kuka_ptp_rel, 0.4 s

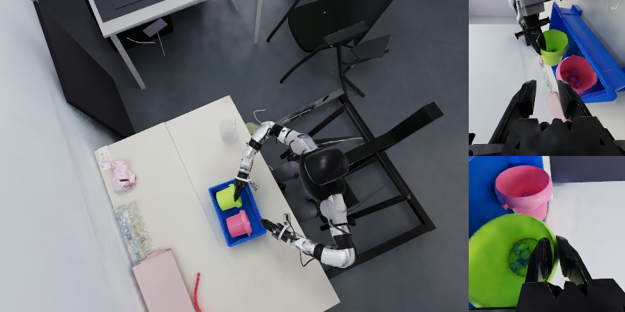R joints -49 -58 59 5 -31 -16 -10, 338 -54 140, 58 76 -28, 14 24 96, 16. L joints -41 90 -68 -27 28 -5 20, 264 89 175, 57 -77 -28, -12 26 -96, 32. Camera 412 123 1427, -11 -28 -95, -94 35 0

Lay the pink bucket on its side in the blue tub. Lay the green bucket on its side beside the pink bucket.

R: PTP_REL {A1 0.59, A2 2.73, A3 1.46, A4 4.76, A5 -2.30, A6 -0.90, A7 -3.41}
R: GRIP(0.0)
L: PTP_REL {A1 0.08, A2 -0.05, A3 0.00, A4 -0.08, A5 0.00, A6 0.13, A7 0.08}
L: GRIP(33.1)
